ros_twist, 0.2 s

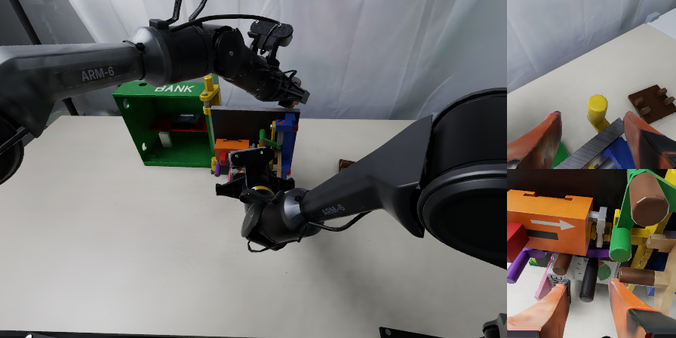R 368 -10 89, 89 10 -44, 11 -99 0, 37. L 448 -77 256, 63 -52 -58, -64 -77 0, 55. Camera -14 -12 481, 72 0 -70, 0 -100 0

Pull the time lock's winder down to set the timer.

right_twist: {linear: {x: 0.021, y: 0.001, z: -0.012}, angular: {x: 0.00, y: 0.00, z: 0.00}}
right_gripper: {position: 0.036}
left_twist: {linear: {x: 0.021, y: -0.017, z: -0.022}, angular: {x: 0.00, y: 0.00, z: 0.00}}
left_gripper: {position: 0.055}
